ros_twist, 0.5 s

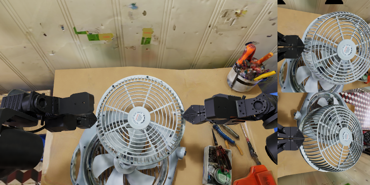R 340 -171 263, 22 48 -85, 98 -11 19, 0. L 369 141 270, 17 -34 -93, -98 6 -20, 0. Camera 153 18 907, 41 -6 -91, -14 -99 0

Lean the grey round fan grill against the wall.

right_twist: {linear: {x: 0.161, y: -0.129, z: 0.035}, angular: {x: -0.15, y: -0.50, z: -0.03}}
right_gripper: {position: 0.000}
left_twist: {linear: {x: 0.161, y: -0.127, z: 0.030}, angular: {x: -0.17, y: -0.49, z: -0.05}}
left_gripper: {position: 0.000}
